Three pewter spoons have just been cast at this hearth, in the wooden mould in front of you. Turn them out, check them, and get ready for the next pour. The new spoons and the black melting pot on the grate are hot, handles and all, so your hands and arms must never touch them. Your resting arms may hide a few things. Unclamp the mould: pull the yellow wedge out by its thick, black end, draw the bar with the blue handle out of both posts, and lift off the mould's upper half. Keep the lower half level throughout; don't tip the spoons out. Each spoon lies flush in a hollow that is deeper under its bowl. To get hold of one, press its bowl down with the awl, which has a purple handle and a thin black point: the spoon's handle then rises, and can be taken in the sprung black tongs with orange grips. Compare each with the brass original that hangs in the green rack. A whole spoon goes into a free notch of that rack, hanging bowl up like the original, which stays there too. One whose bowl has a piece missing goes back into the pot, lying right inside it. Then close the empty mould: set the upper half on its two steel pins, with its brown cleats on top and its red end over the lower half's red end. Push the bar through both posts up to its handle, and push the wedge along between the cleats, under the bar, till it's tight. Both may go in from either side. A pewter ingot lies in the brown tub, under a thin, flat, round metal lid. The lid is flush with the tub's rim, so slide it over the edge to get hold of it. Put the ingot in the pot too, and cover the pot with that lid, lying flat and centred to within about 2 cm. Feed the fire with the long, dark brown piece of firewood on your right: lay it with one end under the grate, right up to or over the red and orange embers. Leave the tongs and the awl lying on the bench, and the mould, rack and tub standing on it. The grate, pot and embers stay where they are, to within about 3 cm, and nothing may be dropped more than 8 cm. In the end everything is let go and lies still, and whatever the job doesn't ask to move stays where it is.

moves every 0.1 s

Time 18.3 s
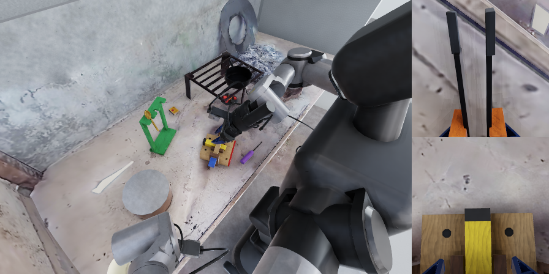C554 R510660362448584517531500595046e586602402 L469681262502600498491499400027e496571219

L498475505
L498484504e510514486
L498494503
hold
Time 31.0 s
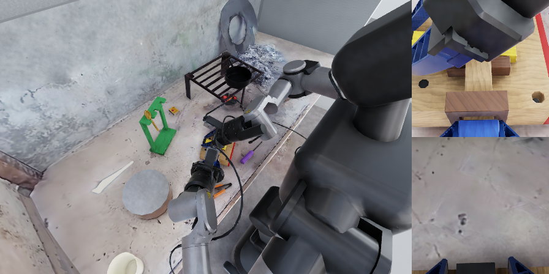C554 R499674366434572522531500595042e589612399 L509671340525555579595500470026e505624221

R500501498499500500460 L499500500500500501474
R500500498499500500460 L500500500500500501474
R500500499500500500473 L500500500
R500501499500500500477
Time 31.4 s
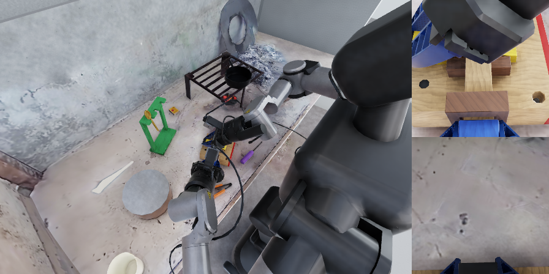C554 R499674366434572522531500595024e588612399 L509671340525555579595501470026e505624221

R495500501500500500477
R489500503500500500477
R486500504
R486500503
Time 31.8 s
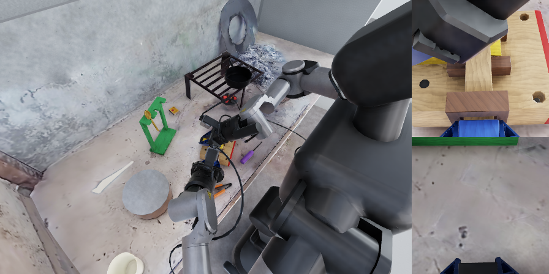C554 R495674367434572522531500595024e587612398 L509671340525556579595501470026e505624221

R486500503
R486500504
R487500504
R487500504
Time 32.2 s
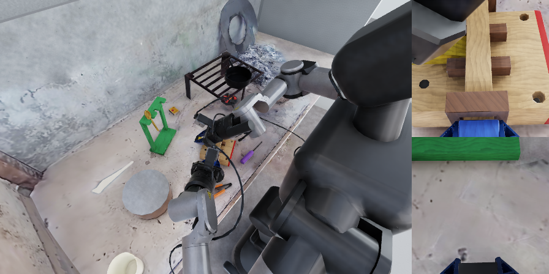C554 R489674369434572522531500595024e584611397 L509671340525556579595501470026e505624221

R486499503
R486499503
R486499503
R486499503
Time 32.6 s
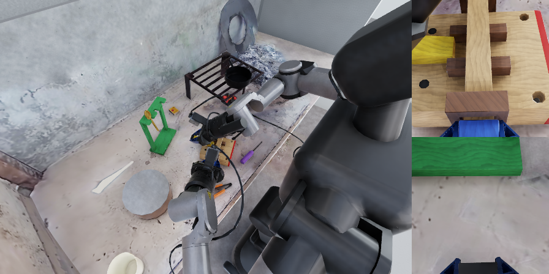C554 R484674371434572522531500595024e582610395 L509671340525556579595501470026e505624221

R485499503
R486499503
R491499502
R492499501
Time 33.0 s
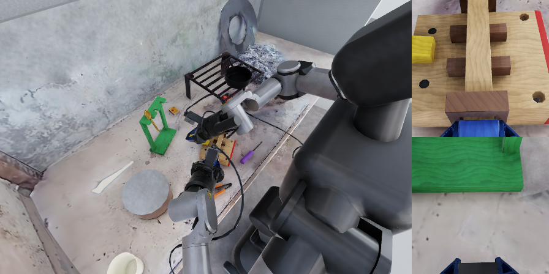C554 R480674372434572522531500595024e579610394 L509671340525556579595501470026e505624221

R491499501
R490499501
R491499501
R492499500
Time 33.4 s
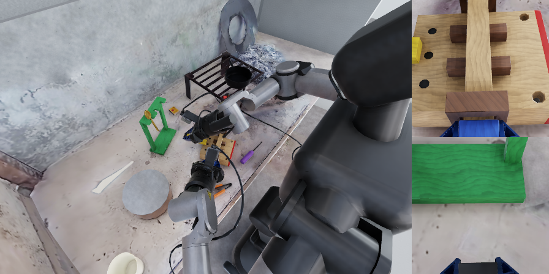C554 R477674373434572522531500595024e578609393 L509671340525556579595501470026e505624221

R492499501
R493499500
R494499500
R494500500
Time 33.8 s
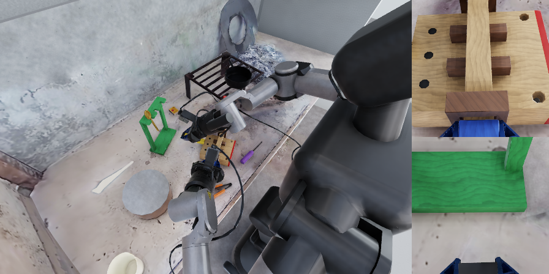C554 R474673374434572522531500595024e576609391 L509671340525556579595501470026e505624221

R494500500
R495499500
R495499499
R495499499
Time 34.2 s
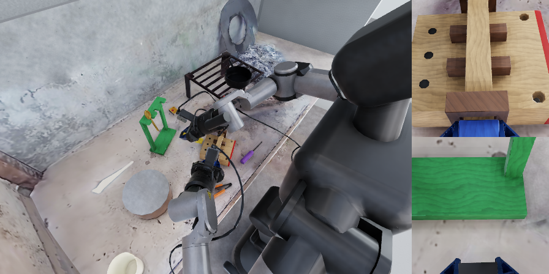C554 R472673375434572522531500595024e575608391 L509671340525556579595501470026e505624221

R496500499
R496499499
R496500499
R496499499
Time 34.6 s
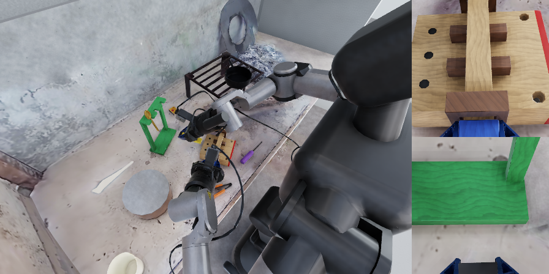C554 R471673375434572522531500595024e574608390 L509671340525556579595501470026e505624221

R496499500
R495499500
R495500499
R496500499
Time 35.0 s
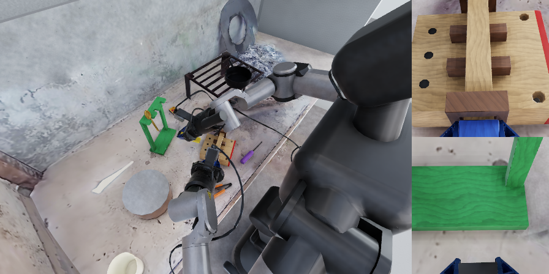C554 R470673376434572522531500595024e574608389 L509671340525556579595501470026e505624221

R497499499
R498499499
R498499498
R499500498
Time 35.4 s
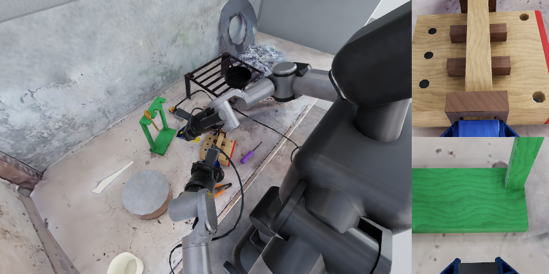C554 R469673376434572522531500595024e573608389 L509671340525556579595501470026e505623221

R499500498
R499500498
R499500498
R499500498
R500500498
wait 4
R500505500 L498500494
R500511501 L496500488
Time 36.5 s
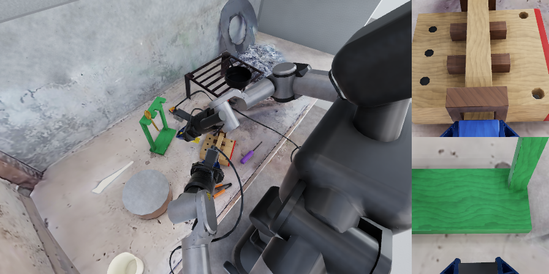C554 R469674376433571522531500595024e573609388 L509671339525555579595501469026e506623220

R501515500 L495501486
R501513500 L496501488
R500512500 L496501488
R500512500 L495500487
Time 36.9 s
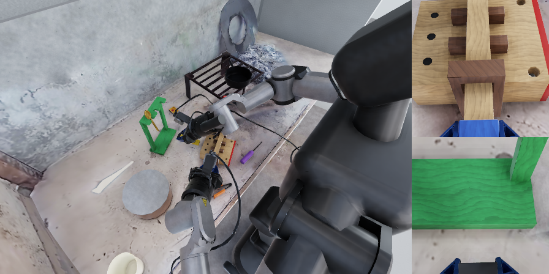C554 R469679376433571522531500595024e573611387 L507671334525555579595501469026e507619216

R501513500 L495500486
R501512500 L496501488
R501508500 L496501488
R501506499 L495501486
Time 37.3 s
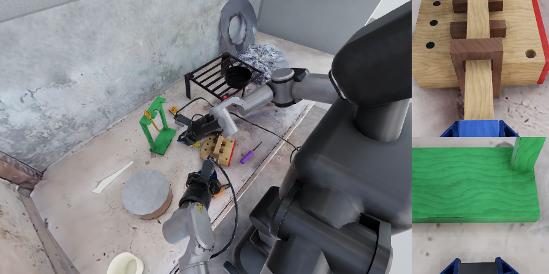C554 R469682376434572522531500595024e574612386 L506671329525555580595501469026e509617213

R500505499 L495501485
R501505500 L495501485
R500505500 L495500486
R500505500 L495501486
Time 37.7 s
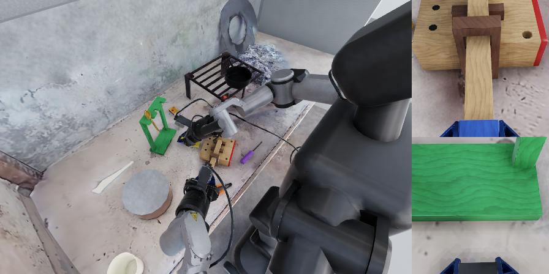C554 R469684376434572522531500595024e574613386 L504671323525555579595501469026e512615210

R501505499 L495501486
R501504499 L496500490
R500503499500500499517 L496500490
R500501500500500500517 L496500488
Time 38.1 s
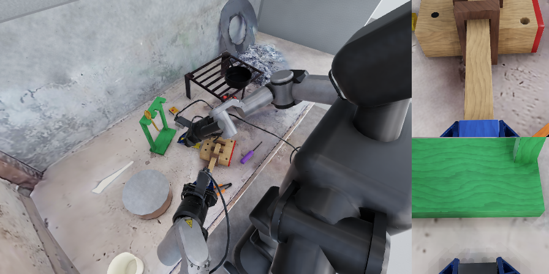C554 R469685376434572522531500595031e574614385 L502671318525556579595501469026e515613208

R500500500500500500514 L495501486
L496500488
L496500488
L495500487
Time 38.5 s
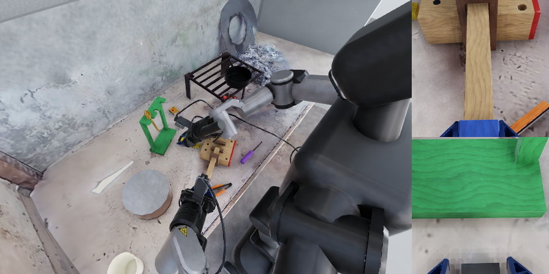C554 R469685376434572522531500595040e573614385 L501671313525556579595501469026e518613206

L495501486
L496500488
R500494500 L496500488
R500488500e498489505 L495500487
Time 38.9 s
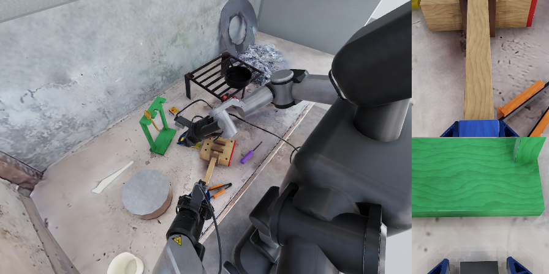C554 R469685376434572522531500595040e573613386 L499671309525556579595501469026e520612204

R499484500e498488506 L495500486
R500486501 L496500488
R502488500 L496500488
R503486499 L495500487
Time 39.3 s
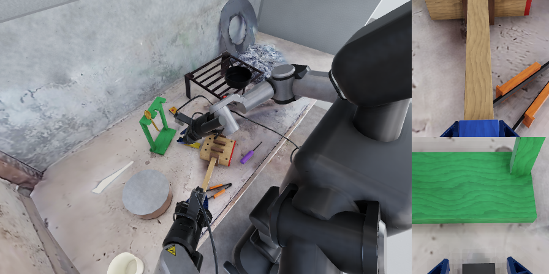C554 R470679375434572522531500595040e573609388 L497671303525556579595501469026e523611203

R504485498 L495500486
R503487498 L496500489
R506489498499500499506 L493502492500497499490
R509489497499500498506 L489504493500494499490
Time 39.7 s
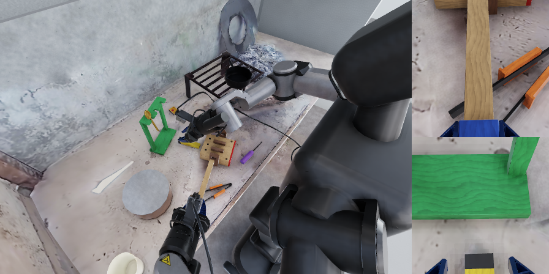C554 R472674375435573521532500595044e574607390 L495672298523556580596500472026e525611202

R509488497 L488504492500493500490
R507490497 L490503494500494500490
R508492497499500499500 L489504497500493500490
R510491497499500498500 L487506498501492500490
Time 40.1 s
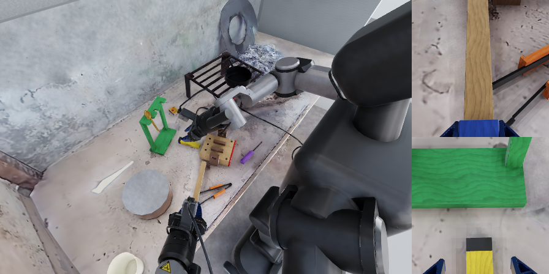C554 R476671373437575521531500595045e576605392 L490673297515556582598501481026e527612201

R510490497 L487507498501491500490
R509492496500500499500 L489506498500492500490
R510493496499500498509 L491506499500492500490
R511492496499500499509 L492508499500492500490
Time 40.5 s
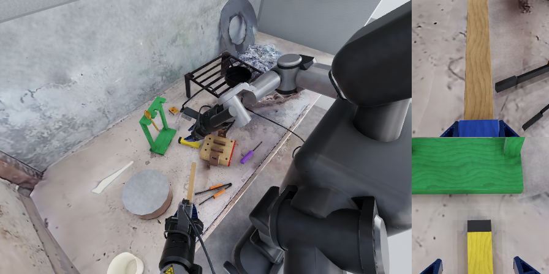C554 R480669372438576520531500595049e577603394 L486675296506555583600501492026e530613201

R511491497500500499505 L493509499500492499490
R509493496 L494507499500494500490
R509493496499500499500 L497505500
R512494496 L499504500
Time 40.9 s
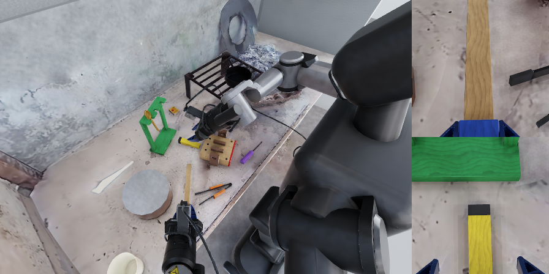C554 R485666370440578520531500595054e578602396 L483679296499556583600501500026e532614201

R512494497500500499500 L498504500
R510495496 L498503501
R511496496499500499506 L499503501
R513496496499500498506 L499503501
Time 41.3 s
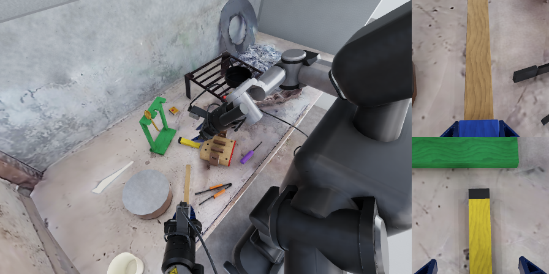C554 R490664368442579519531500595058e580601398 L483680295499556583600501500026e532615201

R514497496 L499504501
R513497495499500499500 L499504501
R513497496499500498500 L499504500
R514497496 L499503500
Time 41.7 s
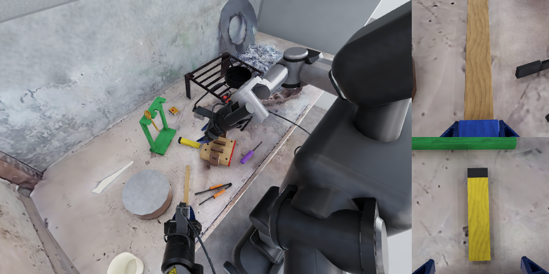C554 R495663367444581518531500595060e581600399 L482682295499556583600501500026e532616202

R513496496500500499500 L499503501
R509498497 L500502501
R509498497499500499500e503504501 L500503501
R512498496499501498500 L500504501
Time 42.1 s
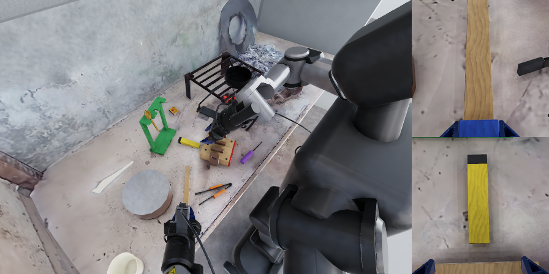C554 R500662365445582518531500595060e582600400 L482683295499556583600501500026e531617202

R514499495 L500504501
R514498495499500499500 L500504501
R514498496499500498500 L500504501
R514498496 L500504501
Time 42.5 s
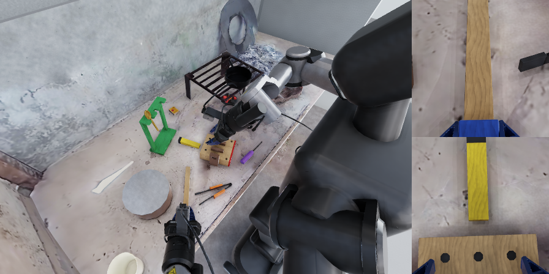C554 R506662363448583517532500595060e584600401 L482685295499556583600501500026e531618203

R513498496500500499500 L500504501
R509499497 L500502501
R509499497499500498505 L500500501500500499519
R513499497499500498505 L500500501500500500519
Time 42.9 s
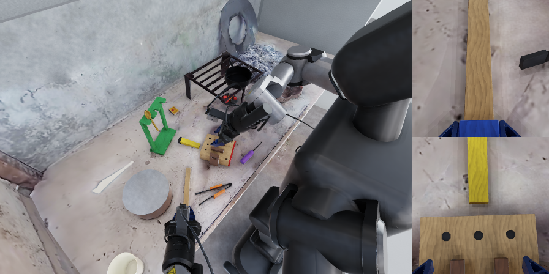C554 R510661362449585517531500595063e585600401 L482685295499556583600501500034e531619203

R514498496 L500500501500500500516
R512499496499500499500
R511499496
R513498497500500498500
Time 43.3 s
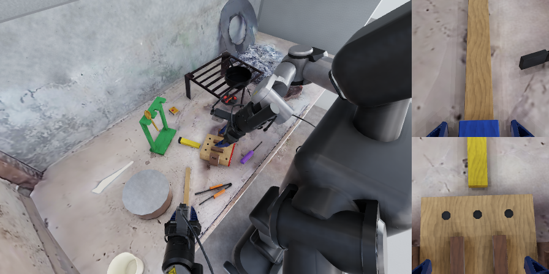C554 R515661360451586516531500595064e586599402 L482685295499556583600501500044e531619203

R514498496
R510497497499500499500
R506498498 L500494500
Re499491501 L500488500
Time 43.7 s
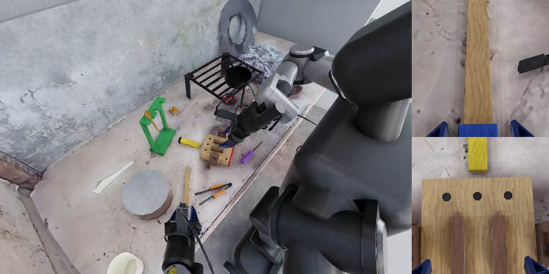C554 R519660359452587515531500595064e586599403 L482684296499556583600500500044e531618203

Re498490501 L499485499
L500488499
L501488500
L501487500
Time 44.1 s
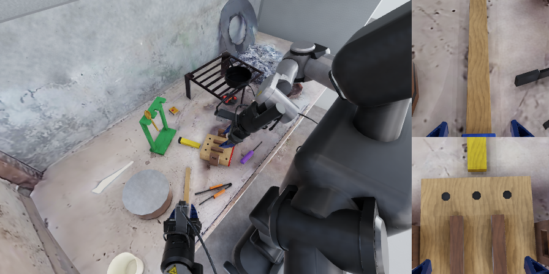C554 R519660359452587515531500595064e586597403 L482678296499556583600500500044e531615201

L501486500
L501488500
L505490503500502500500
Re498493500 L508492505500504500500
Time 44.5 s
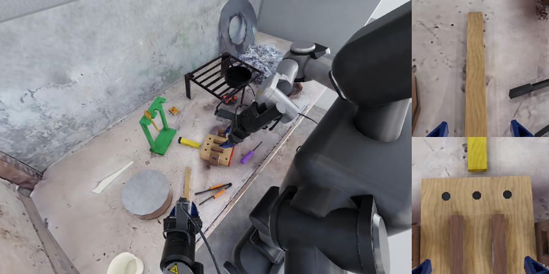C554 R519660359452587515531501595064e586596403 L484674297501555583600501499044e531612200

Re498492500 L510492506500505500500
L508493505500504500500
L509496506500505500500
L511498507499506500500
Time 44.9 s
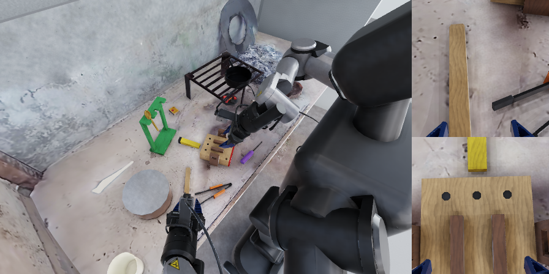C554 R519660359452587515531500595064e586594403 L487672300506556583600501492044e529611200

L512498509500506500500
L510499508500505500500
L510499507500505500500
L511499508499505500500
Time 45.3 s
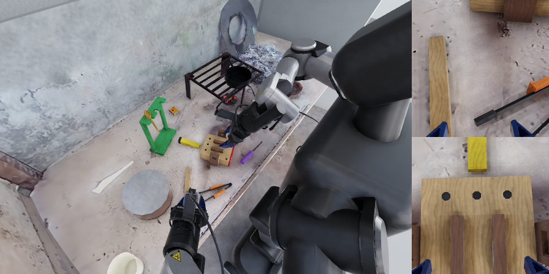C554 R519660359452587515531500595064e586594403 L492671303512556582599500485044e526611201

L512499509499506500500
L512499509500506501500
L512499509500506501500
L512499509500506500500
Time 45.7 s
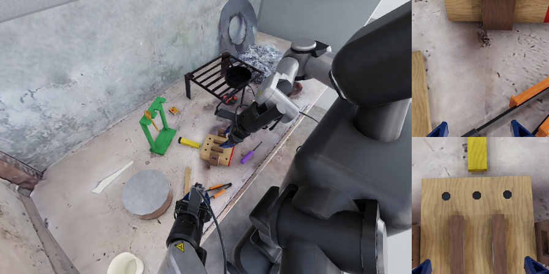C554 R519660359452587515531500595064e586594403 L496671306518556581598501478044e524611202

L512499509500506500500
L509500506500504500500
L509500506500504500500
L511500507499505500500
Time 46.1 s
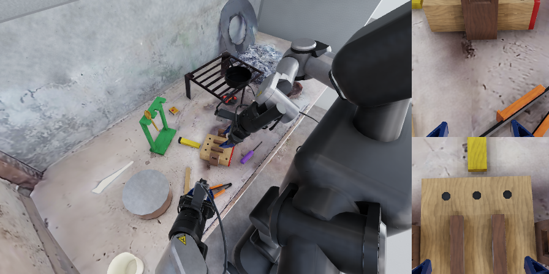C554 R519660359452587515531500595064e586594403 L500671309523556580596501472044e521611203

L512499509499506500500
Re498495500 L512499509500506500500
Re498495500 L512499509500506500500
L512499509500505500500
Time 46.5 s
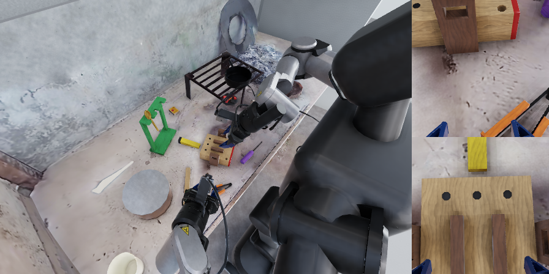C554 R519660359452587515531500595064e586593404 L505670313529557577593501464044e517612206

L512499509500505501500
L508499506500504500500
L508499506500504500500
L510499507499505500500
